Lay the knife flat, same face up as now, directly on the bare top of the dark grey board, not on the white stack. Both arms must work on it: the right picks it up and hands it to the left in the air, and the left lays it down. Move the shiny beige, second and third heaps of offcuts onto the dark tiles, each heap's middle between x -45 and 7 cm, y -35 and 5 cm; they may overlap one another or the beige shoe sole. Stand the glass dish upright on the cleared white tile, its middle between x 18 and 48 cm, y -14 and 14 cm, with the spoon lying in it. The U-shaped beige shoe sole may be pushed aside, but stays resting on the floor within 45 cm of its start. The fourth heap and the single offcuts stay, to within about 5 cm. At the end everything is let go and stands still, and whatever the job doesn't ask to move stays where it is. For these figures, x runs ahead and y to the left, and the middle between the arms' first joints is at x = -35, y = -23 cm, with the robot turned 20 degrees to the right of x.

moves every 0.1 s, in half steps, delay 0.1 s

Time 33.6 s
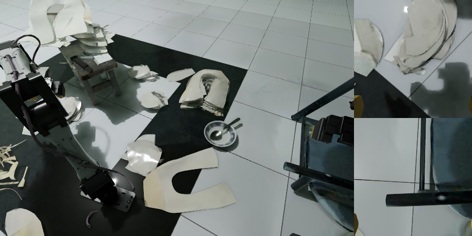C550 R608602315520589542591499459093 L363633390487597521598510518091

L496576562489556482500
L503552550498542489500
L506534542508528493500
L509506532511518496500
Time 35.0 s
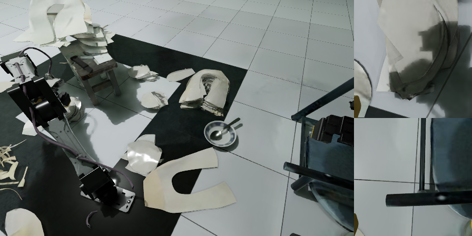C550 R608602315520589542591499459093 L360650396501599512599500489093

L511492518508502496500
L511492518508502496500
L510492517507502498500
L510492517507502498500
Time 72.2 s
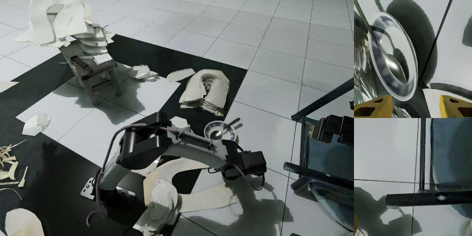C550 R608602315520589542591499459093 L546663346511566574490575435038

L488554546503500512500
L490542537503500512500
L489536529502502511500
L489534522501502508500
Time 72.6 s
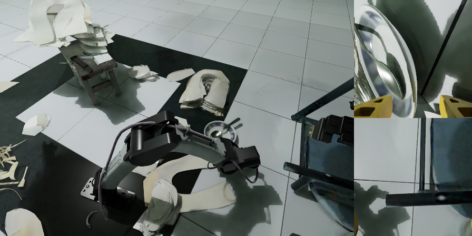C550 R608602315520589542591499459093 L546668352510565575490576435038

L494518511501502506500
L498506503500502503500
L499506502
L496506502
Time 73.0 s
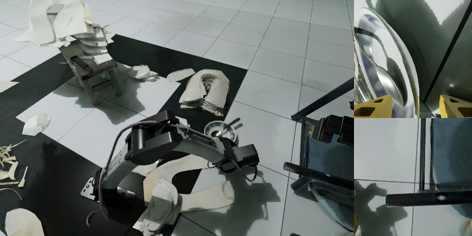C550 R608602315520589542591499459093 L547669353511565575489576436038

L496506502
L496506502
L496506502
L496506502
L496506502
L496506502
L496506502
L496506502
L496506502
L496506502
L494506501
L497506500
L497504500
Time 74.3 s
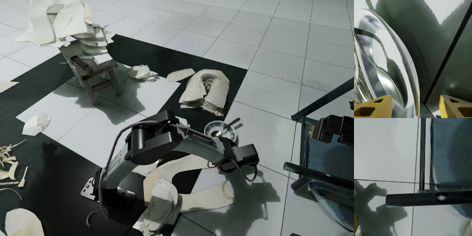C550 R608602315520589542591499459093 L547669353511565575489576436038

L497504500
L497504500
L497504500
L497504500
L497504500
L497504500
L497504500
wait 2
L497502500500500503474
L497502500500500503474
L498500499500500503487
L500496500
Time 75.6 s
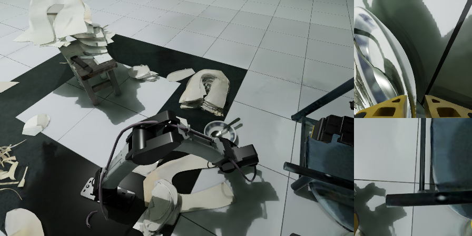C550 R608602315520589542591499459093 L547670354510565575488576436013

L501494498
L503494500
L503492500501500498488
L503492500501500498488
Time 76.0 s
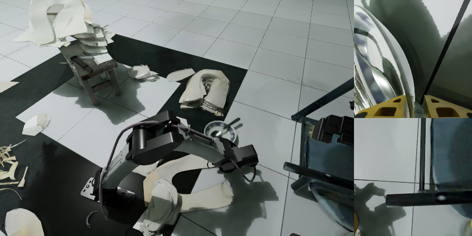C550 R608602315520589542591499459093 L546670354510565575488576436004

L504494498
L504494498
L504494498
L495492479500500500497
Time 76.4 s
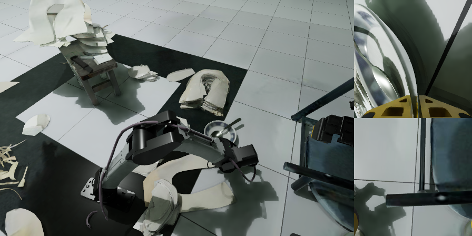C550 R608602315520589542591499459093 L546670354510565575488576436004

L487488463500500503497
L486484445
L489482430
L504458421499502492497
L517432420496504485497
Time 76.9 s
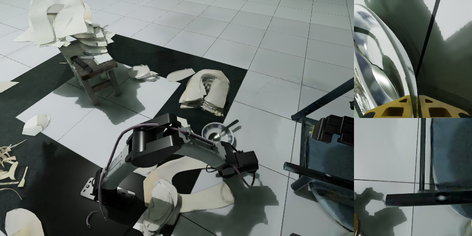C550 R608602315520589542591499459093 L543670349505564577485577438003

L521406428496502482497
L527384440496502475497
L532362454500500470497
L532344464504498468497
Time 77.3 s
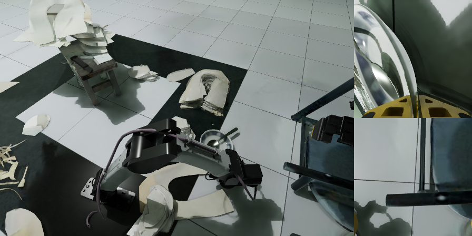C550 R608602315520589542591499459093 L540667339501568574479572434003

L532352474508498469497
L527370480507500470497
L524398488507500473497
L520414493508500476497
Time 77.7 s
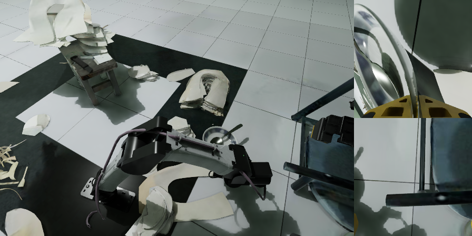C550 R608602315520589542591499459093 L541655335502568573481572433003

L520422493508500476497
L520422493508500476497
L520422493508502476497
L522422494509502474497
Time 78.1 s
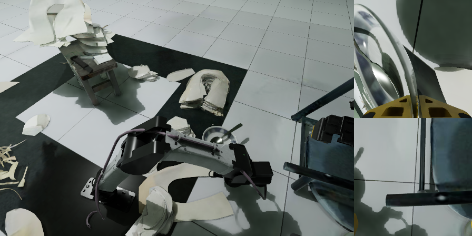C550 R608602315520589542591499459093 L541655335502569573481572433003

L519422494509502477497
L519422494509502477497
L519422494509502477497
L519422494509502477497
L519422494509502477497
L519422494509502477497
L518428496510500480497
L513446500509500484497
